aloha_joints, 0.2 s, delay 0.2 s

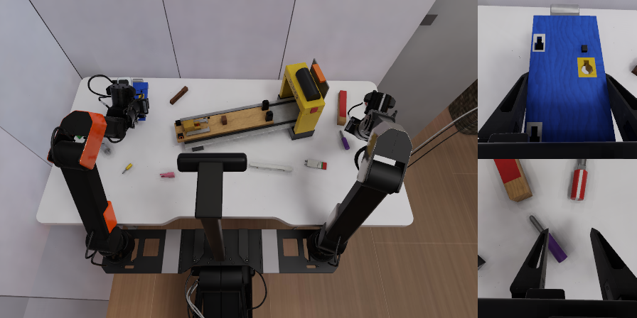R joints -21 101 -62 18 -3 11, 353 -473 67, 45 -25 -86, -53 -85 -3, 44. L joints -7 111 -53 -27 10 -5, 483 311 70, 82 10 -56, 9 -100 -4, 76. Camera -178 -37 896, 46 -2 -89, -1 -100 2
[-0.119, 1.943, -0.933, -0.471, 0.183, -0.080, 0.79, -0.361, 1.768, -1.087, 0.319, -0.054, 0.193, 0.45]

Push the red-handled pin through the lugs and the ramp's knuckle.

[-0.172, 1.900, -0.952, -0.430, 0.107, -0.013, 0.64, -0.383, 2.003, -1.371, 0.483, -0.091, 0.268, 0.45]
